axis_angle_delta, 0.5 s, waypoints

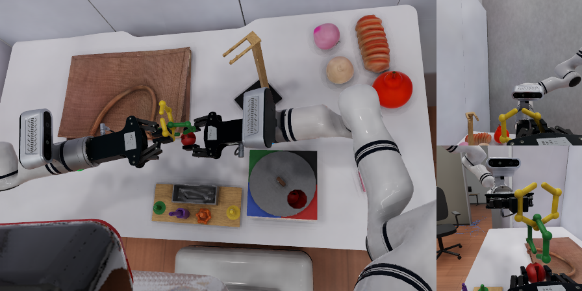R 320 7 189, -2 96 -28, 100 2 0, 31. L 294 19 298, 20 -98 0, -98 -20 1, 7. Camera 134 -204 831, 25 23 -94, 5 -97 -22

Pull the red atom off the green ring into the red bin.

right position: -2.6 -5.0 -2.1; rotation: -0.98 0.03 -0.22 7.3; gripper: 0.0
left rotation: -0.93 0.04 -0.36 0.1; gripper: 0.0
